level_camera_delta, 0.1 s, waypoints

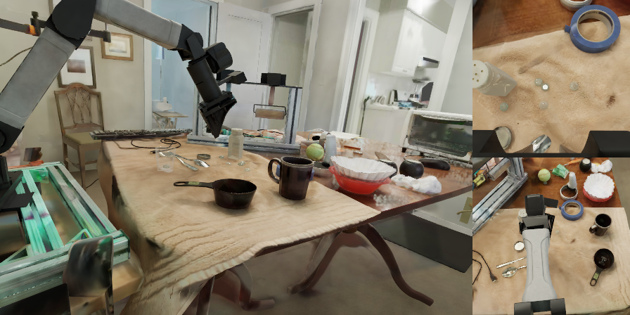R -55 125 764, 49 85 18, 27 5 -96, 33. Camera 232, 2 25 97, 100 -8 0

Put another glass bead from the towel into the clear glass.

R537518516498496501499
